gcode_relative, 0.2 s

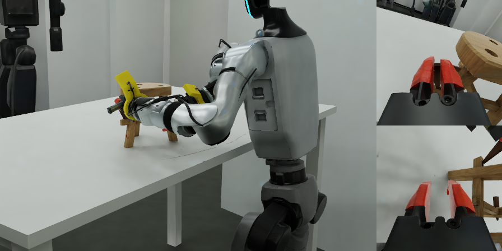R 224 138 68, 55 66 -52, 78 -17 61, 18. L 322 196 123, 93 -37 -4, -33 -87 37, 6. Camera -548 1095 352, 57 -79 -23, -81 -59 1

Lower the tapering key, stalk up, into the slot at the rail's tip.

T1 G91 G1 X0.0 Y0.0 Z0.0 A0.0 B0.0 C0.0 S19.9
T2 G91 G1 X1.0 Y-0.7 Z-0.5 A2.1 B1.7 C-0.9 S0.0
